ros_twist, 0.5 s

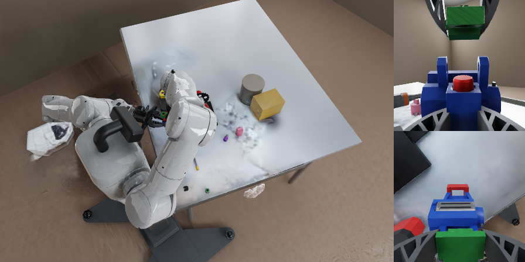R 287 139 225, -4 13 -99, -85 -53 -3, 38. L 264 186 135, 52 -85 12, -85 -53 -4, 25. Camera -6 -449 1199, 30 41 -86, 81 -59 0

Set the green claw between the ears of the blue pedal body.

right_twist: {linear: {x: -0.004, y: 0.010, z: -0.003}, angular: {x: 0.01, y: -0.01, z: 0.01}}
right_gripper: {position: 0.000}
left_twist: {linear: {x: 0.000, y: 0.000, z: 0.000}, angular: {x: 0.00, y: 0.00, z: 0.00}}
left_gripper: {position: 0.000}
